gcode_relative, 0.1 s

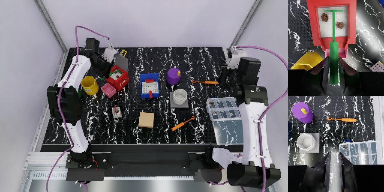R 296 -327 288, 81 0 -58, 1 -100 0, 11. L 430 228 148, 38 -34 -86, -67 -75 0, 16. Camera -176 11 952, 51 1 -86, 0 -100 -1

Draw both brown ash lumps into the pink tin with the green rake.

T1 G91 G1 X0.0 Y0.0 Z0.0 A0.0 B0.0 C0.0 S10.2
T2 G91 G1 X-2.5 Y2.3 Z-0.5 A0.0 B0.3 C0.2 S0.0
